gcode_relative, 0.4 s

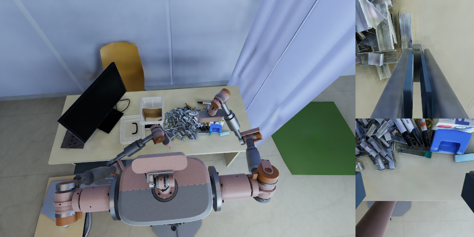R 435 -263 234, 18 -2 -98, -1 -100 1, 77. L 404 -4 52, 11 -23 -97, -90 -43 0, 5. Camera -108 -50 1261, 50 -2 -87, -8 -100 -2

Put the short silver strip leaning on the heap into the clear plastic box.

T1 G91 G1 X0.0 Y0.0 Z0.0 A0.0 B0.0 C0.0 S78.0
T2 G91 G1 X24.3 Y12.3 Z64.7 A-0.3 B3.3 C9.1 S0.0
